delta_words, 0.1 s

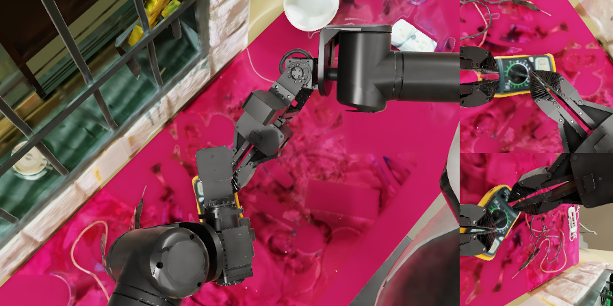R -20 939 255, -55 57 -61, -74 -1 67, 0. L -11 934 184, -2 96 27, 99 -2 13, 9. Camera 978, 0 94 33, 100 0 0

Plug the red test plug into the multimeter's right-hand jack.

R right 1 down 3 away 1 tipaway 0 L right 1 up 5 near 3 tipaway 0 close 9
